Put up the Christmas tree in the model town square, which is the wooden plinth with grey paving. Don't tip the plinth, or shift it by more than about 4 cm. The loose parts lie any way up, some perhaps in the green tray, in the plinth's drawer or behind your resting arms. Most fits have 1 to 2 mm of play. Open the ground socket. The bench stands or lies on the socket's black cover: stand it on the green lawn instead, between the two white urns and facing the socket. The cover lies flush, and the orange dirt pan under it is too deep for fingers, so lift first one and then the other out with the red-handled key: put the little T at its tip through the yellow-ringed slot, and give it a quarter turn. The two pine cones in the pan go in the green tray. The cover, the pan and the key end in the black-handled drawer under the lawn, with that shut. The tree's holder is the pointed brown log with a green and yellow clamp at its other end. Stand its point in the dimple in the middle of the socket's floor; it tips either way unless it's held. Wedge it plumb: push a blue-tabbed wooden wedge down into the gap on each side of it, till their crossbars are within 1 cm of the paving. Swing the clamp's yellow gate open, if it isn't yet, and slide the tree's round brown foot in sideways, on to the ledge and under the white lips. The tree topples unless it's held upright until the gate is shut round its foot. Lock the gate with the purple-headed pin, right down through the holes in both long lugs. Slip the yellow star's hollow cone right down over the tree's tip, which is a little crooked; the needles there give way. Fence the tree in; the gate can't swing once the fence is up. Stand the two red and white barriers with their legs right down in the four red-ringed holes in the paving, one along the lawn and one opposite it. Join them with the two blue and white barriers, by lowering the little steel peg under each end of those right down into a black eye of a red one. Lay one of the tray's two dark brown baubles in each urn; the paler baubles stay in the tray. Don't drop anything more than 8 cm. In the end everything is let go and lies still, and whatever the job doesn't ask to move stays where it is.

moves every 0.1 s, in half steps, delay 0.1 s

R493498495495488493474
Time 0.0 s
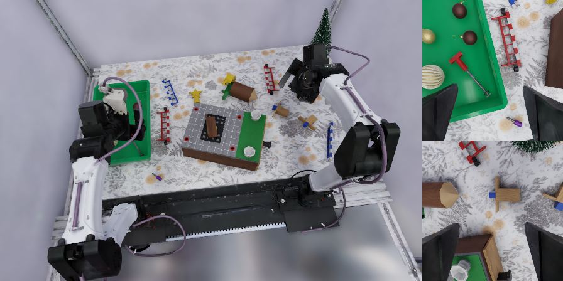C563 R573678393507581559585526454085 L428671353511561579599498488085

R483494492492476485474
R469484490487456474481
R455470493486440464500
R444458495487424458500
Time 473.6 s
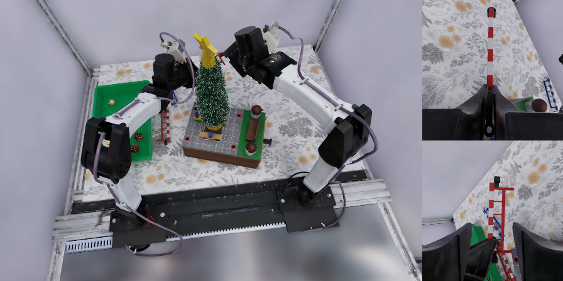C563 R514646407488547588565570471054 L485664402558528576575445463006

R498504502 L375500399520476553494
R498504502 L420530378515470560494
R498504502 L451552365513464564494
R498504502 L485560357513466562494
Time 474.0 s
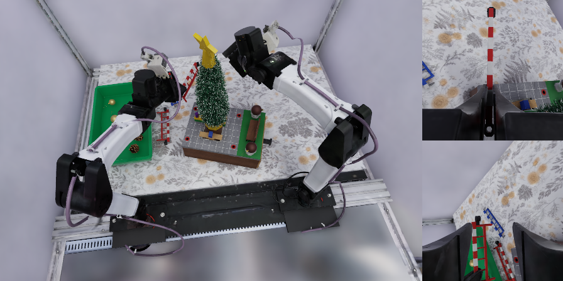C563 R514646407488547588565570471054 L470666384539534586591469471006

R498504502 L501558357513472560494
R498504502 L494546384512474548494
R498504502 L489536408512476538494
L484530452512478522494
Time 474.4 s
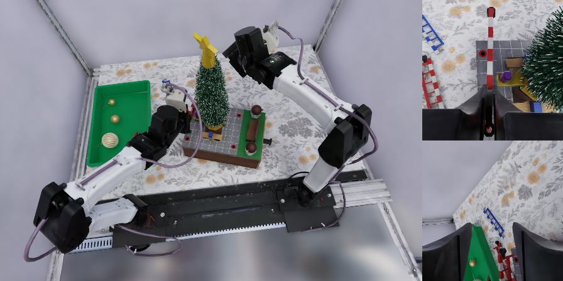C563 R514646407488547587565570471054 L477674362528537589596494472006

L482528484513482508494
L480522500508486503494
L487510505506492501494
L496494504506494499494
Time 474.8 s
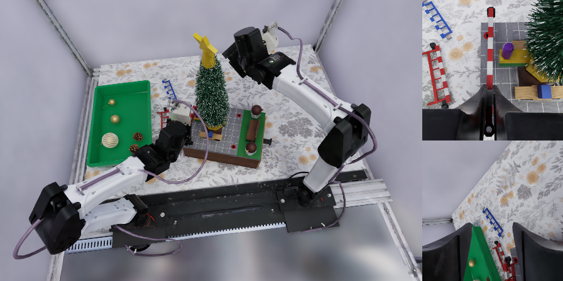C563 R514647407488547587566570471054 L475680359521537591597500478006

L500494504504496498494
L500496502
L500496502
L500496502
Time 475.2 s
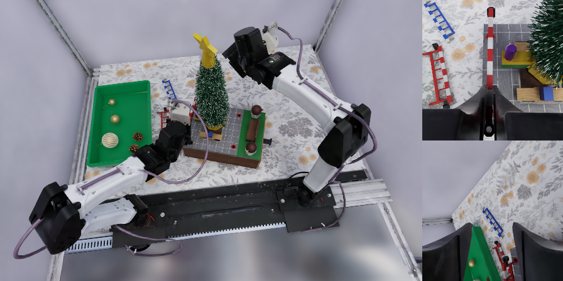C563 R514647407488547587566570471054 L474680359520536591598501479006

L500496502
L500496502
hold
hold
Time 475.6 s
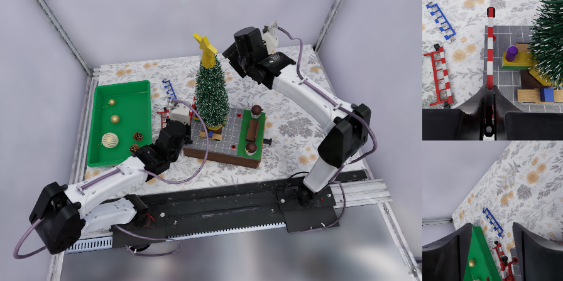C563 R514647407488547587566570471054 L474679359519535592598500480006

hold
hold
hold
L500504498
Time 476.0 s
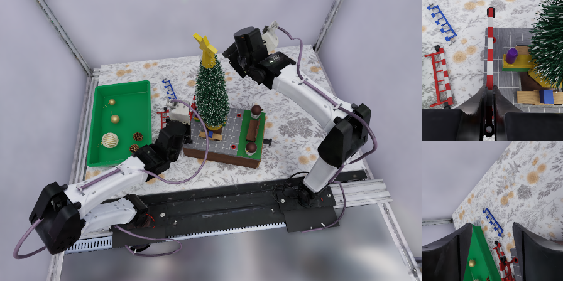C563 R514647407488547587566570471054 L474679360519535592598500480006

L502508498
L504510498498502502494
L504516498496502504494
L506518499495502505494
L506520499493502505494
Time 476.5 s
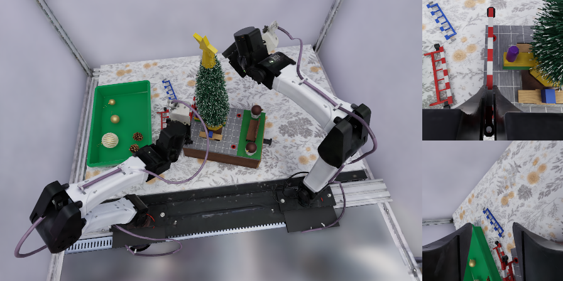C563 R514647407488547587566570471054 L474680360518536591598501480006

L506522501493502505494
L504514500496502504494
L502508500
hold
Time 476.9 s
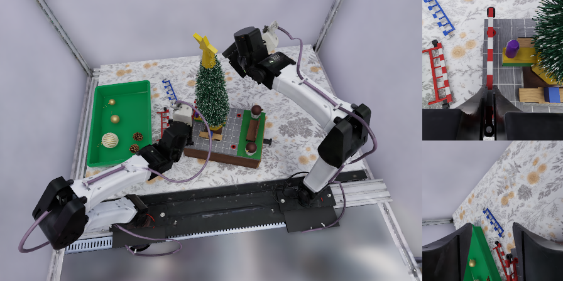C563 R514647407488547587566570471054 L475683360518539591598503480006

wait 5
L504500498
L504500498
hold
hold
L502500500500500500514
hold
hold
L502500500500500500492
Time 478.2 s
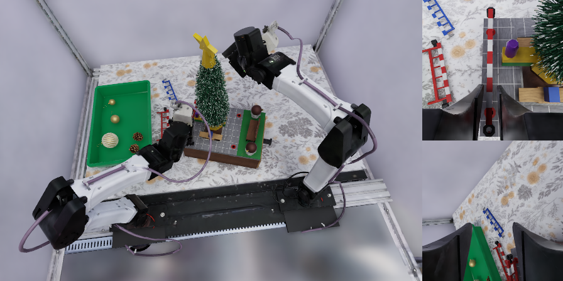C563 R514647407488547587566570471054 L475683360518539590598503479019

L500500500500500500490
L500500500500500500493
hold
hold
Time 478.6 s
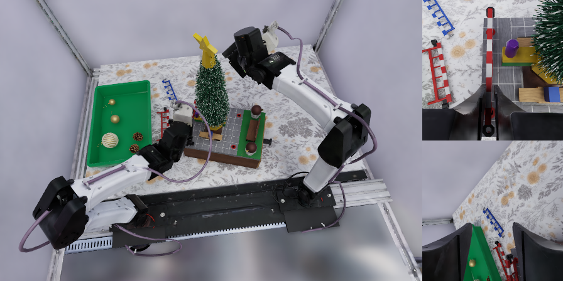C563 R514647407488547587566570471054 L475683360518539590598503480010

hold
L492500501500498500500
L483500504500496500500
L477500505500494498500
L477500503500494498500
L477500503500494498500
L482500500
L486500498
L488502499
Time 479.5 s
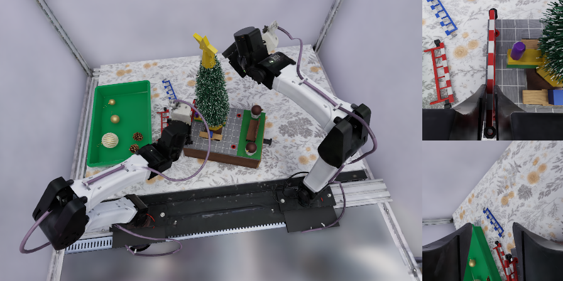C563 R514647407488547587566570471054 L473683361517539591598502481010

L488502499500498500512
L486502498500498500512
L488502499500498500509
L492504497
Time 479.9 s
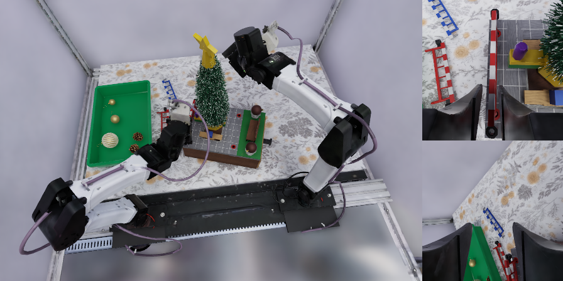C563 R514647407488547587566570471054 L472683361516538591598502482022

L498504498
L500504498
hold
hold
